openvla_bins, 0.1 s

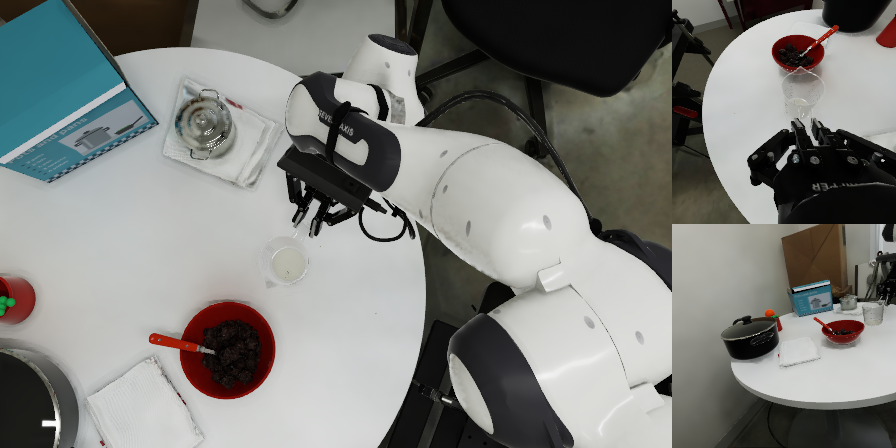R -48 1 1035, -36 69 63, -85 -52 8, 22. Camera 1106, 0 -17 -99

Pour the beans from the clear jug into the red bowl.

128 128 130 128 128 128 1
